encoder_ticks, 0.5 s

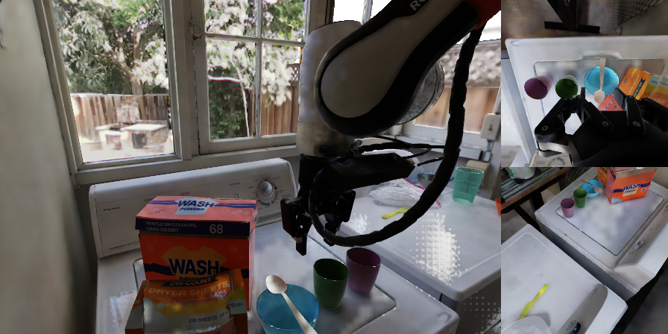R joints 13 -15 13 -153 3 139 19, 367 175 196, 0 0 -100, -7 100 0, 55. Camera 34 437 465, 88 -36 -30, -38 -93 1
2195,1881,2195,309,2087,3629,2260,55

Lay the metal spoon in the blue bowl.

2194,1879,2199,309,2087,3628,2262,55
